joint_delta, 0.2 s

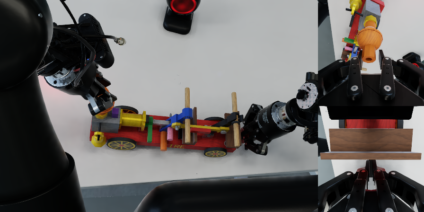R joints 77 -34 -30 93 59 -23 -18, 294 -182 35, 3 26 -97, 99 -11 0, 8. L joints -130 20 84 -102 70 20 -33, 339 163 215, 15 -48 -87, 96 30 0, 33. Camera 3 197 883, 41 -18 -89, -9 -98 16

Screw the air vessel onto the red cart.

R500500500500500500500492 L437500485355315428660501
